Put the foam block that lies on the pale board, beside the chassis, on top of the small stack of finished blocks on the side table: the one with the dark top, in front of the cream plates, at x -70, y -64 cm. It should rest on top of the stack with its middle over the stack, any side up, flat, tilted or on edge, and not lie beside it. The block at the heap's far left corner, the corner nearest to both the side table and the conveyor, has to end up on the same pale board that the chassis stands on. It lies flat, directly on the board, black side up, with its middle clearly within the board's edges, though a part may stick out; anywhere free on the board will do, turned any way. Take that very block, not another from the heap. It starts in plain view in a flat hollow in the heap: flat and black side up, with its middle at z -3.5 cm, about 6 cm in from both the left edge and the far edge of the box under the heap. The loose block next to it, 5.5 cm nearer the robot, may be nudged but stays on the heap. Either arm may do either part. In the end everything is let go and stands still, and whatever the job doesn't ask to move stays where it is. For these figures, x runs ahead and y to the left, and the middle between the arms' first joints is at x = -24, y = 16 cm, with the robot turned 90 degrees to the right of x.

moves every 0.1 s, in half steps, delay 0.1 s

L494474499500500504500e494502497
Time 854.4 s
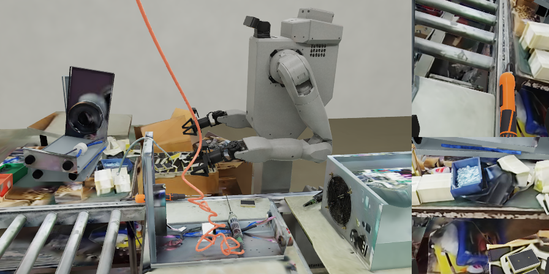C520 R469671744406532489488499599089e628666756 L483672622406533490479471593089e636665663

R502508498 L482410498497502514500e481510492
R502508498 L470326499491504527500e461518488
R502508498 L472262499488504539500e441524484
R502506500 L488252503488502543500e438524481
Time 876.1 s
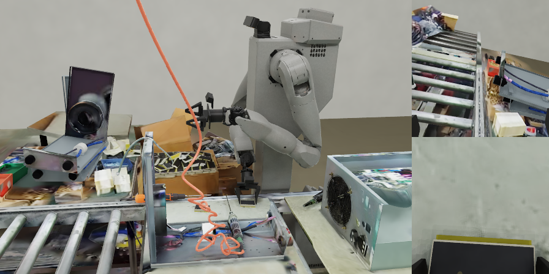C520 R553728635500576435400500501074e551665777 L480613622400500490491475596089e621670659

R500502502502500500490
R498502502500500500490
R500502502500500500490
R500502502500500500495
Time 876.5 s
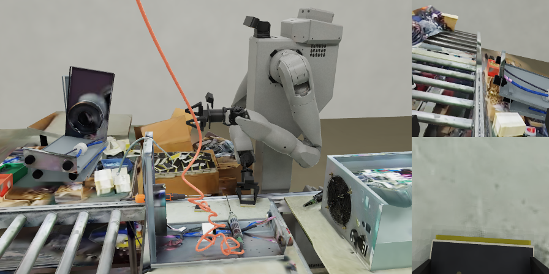C520 R553728635500576435400500501065e551665777 L480613622400500490491475596089e621670659

R500502500500500500495
R498480504500500500495
R497458510500500500505
R491430525
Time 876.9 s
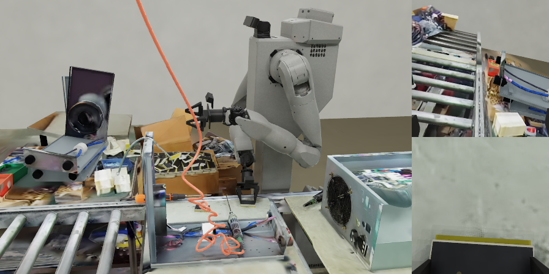C520 R553727636500576436400500501065e550664778 L480613622400500490491475596089e621670659

R482410534
R473404549
R470408559
R482446540
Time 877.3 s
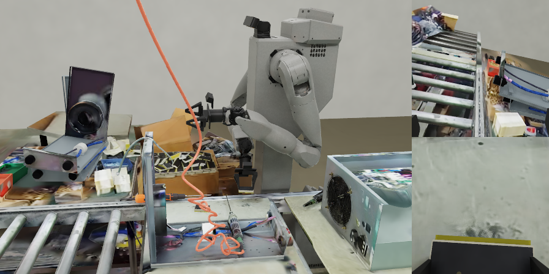C520 R550710643499576435400500501065e548661786 L480613622400500490491475596089e621670659

R492482517
hold
R508498499
R506498499
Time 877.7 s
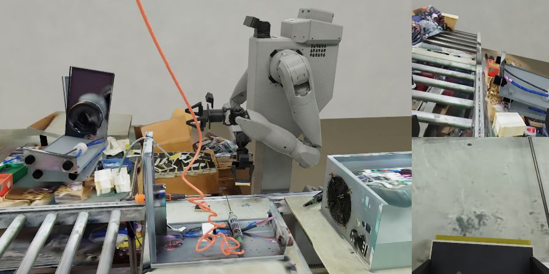C520 R547705647498576435400499501065e547658791 L480613622400500490491475596089e621670659

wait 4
R492500501500502500500e502500500
R472504503502506500500e502500500
R443510510502512500500e504500504
R404516518504520502500e503498506
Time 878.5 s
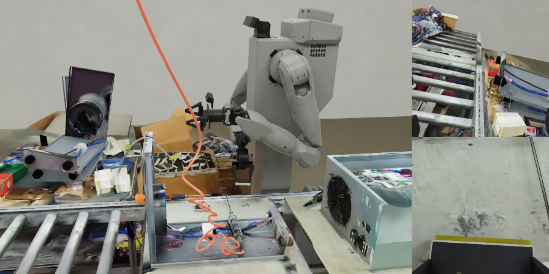C520 R546705647498576435400500503065e547659791 L480613622400500490491475596089e621670659

R376522529506526505500e503496510
R355526545506532503500e505494515
R339528564506536503500e506494519
R323528582508540503500e508492521
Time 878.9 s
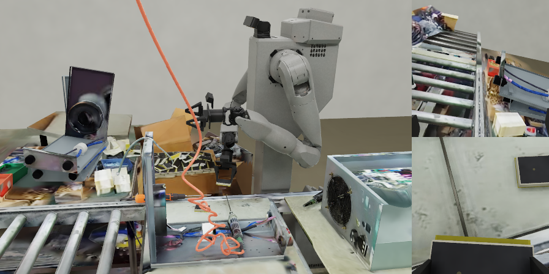C520 R520707652485577438402499522065e548658792 L480613622400500490491475596089e621670659

R312526603508542501500e508492523
R306522625506546501500e507490525
R306518647506548501500e509488529
R312514667506550501500e509488529
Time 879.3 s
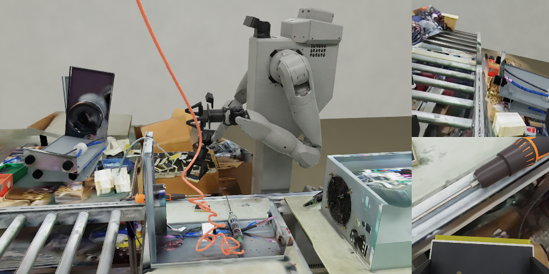C520 R481710672467579448414497550065e549657796 L480613622400500490491475596089e621670659

R320508686506550501500e509488529
R335502700504550500500e509486531
R351496712502550500500e511484533
R369490720500550500500e511484533
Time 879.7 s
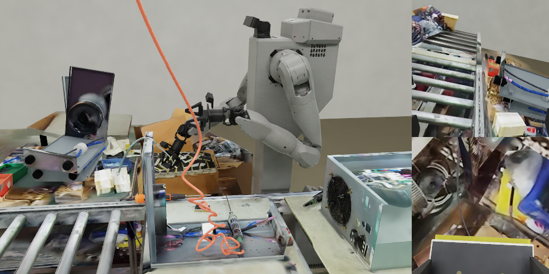C520 R444709708451579464437496577065e550655801 L480613622400500490491475596089e621670659

R386486723500548500500e511484531
R407482718500544502500e511484531
R428480706500542502500e511484529
R446478691498538502500e509484527
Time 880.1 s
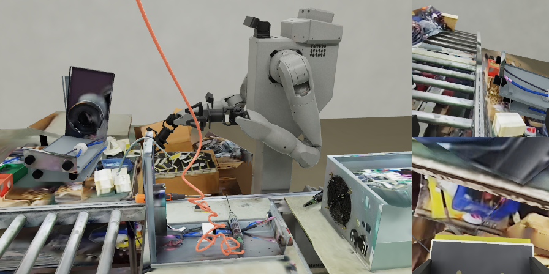C520 R421704751440578480466498594065e552652806 L480613622400500490491475596089e621670659

R460478673498534502500e508486523
R472480650498528502500e508488521
R481484621498522502500e506490517
R489488587498516502500e505492513
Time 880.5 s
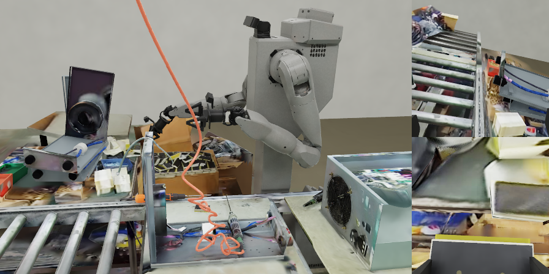C520 R412698784436576492488500599065e553650810 L480613622400500490491475596089e621670659

R495494552500510500500e503494508
R500498522e502496504
R499498508
R499498506
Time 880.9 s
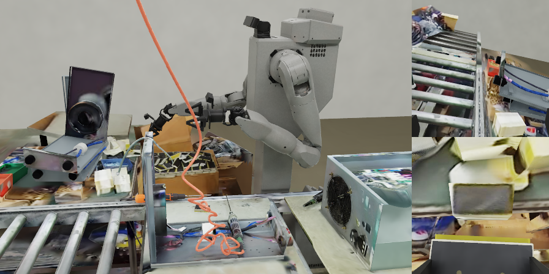C520 R411698792436576496494501600065e554649812 L480613622400500490491475596089e621670659

R499496506
R499496506
R499498506
R499498506
R500498504
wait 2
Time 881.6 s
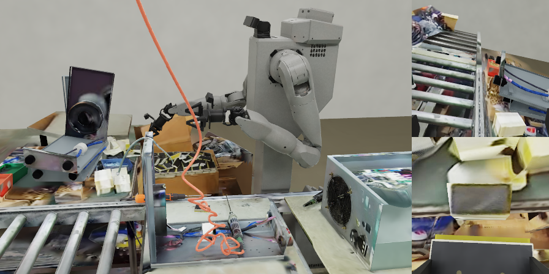C520 R411698793436576496494500600065e553649811 L480613622400500490491475596089e621670659

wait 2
R474514499
R446528498
R432526497
R429516489e432484475
R437514489e438482477
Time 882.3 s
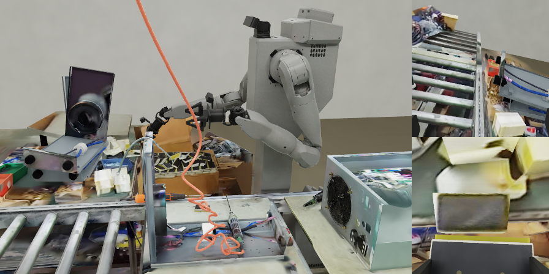C520 R404705794437577497494499600064e546648808 L480613622400500490491475596089e621670659

R444508494
R451502505
R466506496
R479512490
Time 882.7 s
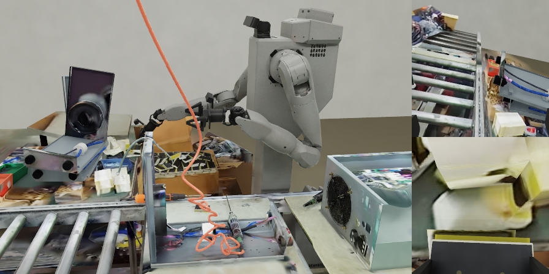C520 R394707794436577497495500600064e536645804 L480613622400500490491475596089e621670659

R487516487
R491518489
R493514493
R491510493e488494497
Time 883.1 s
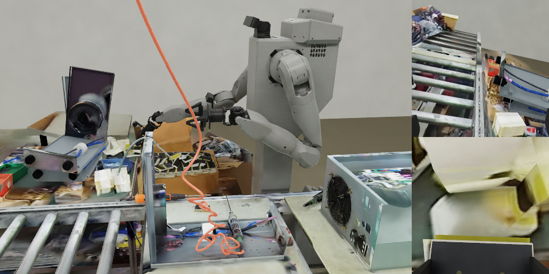C520 R393711793436577497495500600064e534645801 L480613622400500490491475596089e621670659

R489508491
R488508495
R490502499
R492498497
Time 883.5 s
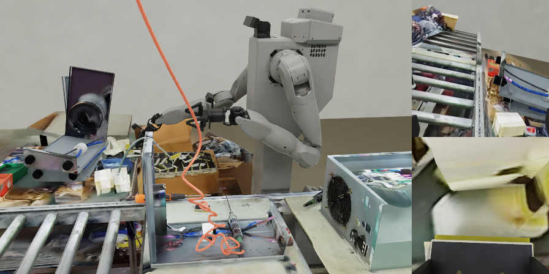C520 R392714792436577496494500600064e532645800 L480613622400500490491475596089e621670659

R495496493
R495496491
R497496494
hold
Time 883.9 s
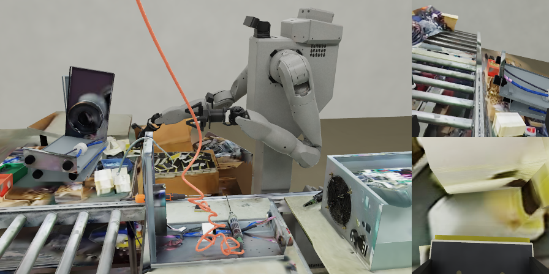C520 R391713792436577496494500600064e531645800 L480613622400500490491475596089e621670659

hold
hold
R500500500500498500516
R500500500500498500516
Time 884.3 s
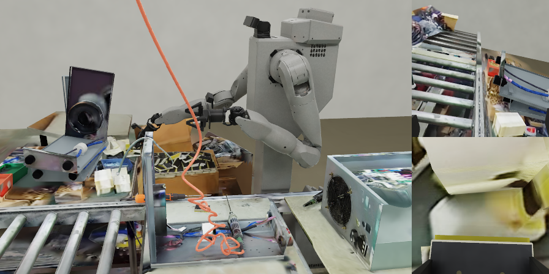C520 R391713792436577496494500600067e531645800 L480613622400500490491475596089e621670659

R500498502500500500511
hold
hold
hold
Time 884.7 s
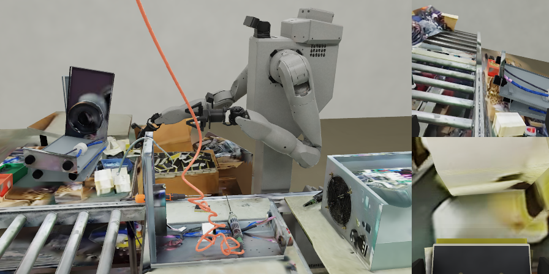C520 R391713792436576495493501600079e531645800 L480613622400500490491475596089e621670659

R506486501500500500511
R512470501500500500511
R528450503500500500507
R541438510
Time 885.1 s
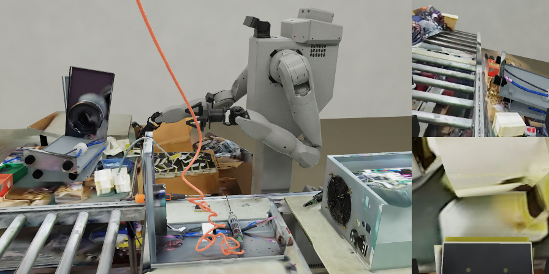C520 R392709791435576495493501600089e534645803 L480613622400500490491475596089e621670659

R557434512
R567438511
R548470507e541484549
R524500504e515486528
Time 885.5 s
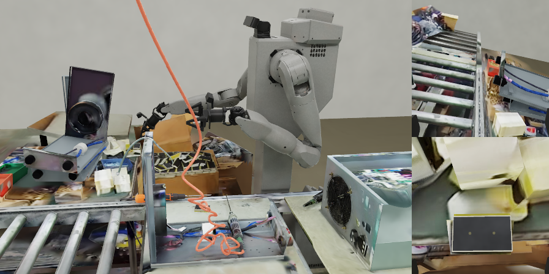C520 R401695792435576495494501600089e543644811 L480613622400500490491475596089e621670659

R505506507
hold
hold
hold
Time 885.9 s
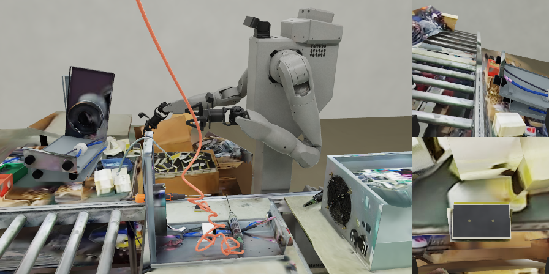C520 R403695793436577496493500600089e545642814 L480613622400500490491475596089e621670659

hold
hold
hold
hold
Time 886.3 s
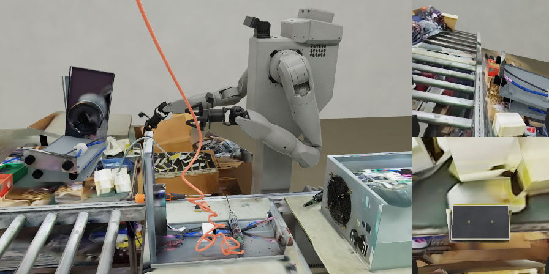C520 R403695793436576496494500600089e545642814 L480613622400500490491475596089e621670659

hold
hold
hold
hold
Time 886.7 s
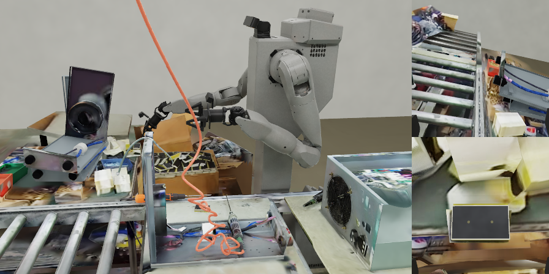C520 R403695793436576496494500600089e545642814 L480613622400500490491475596089e621670659

hold
hold
hold
hold
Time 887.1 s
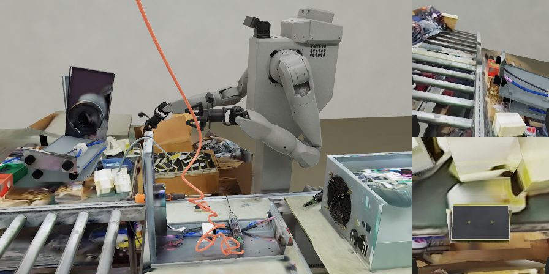C520 R403695793436576496494500600089e545642814 L480613622400500490491475596089e621670659

done
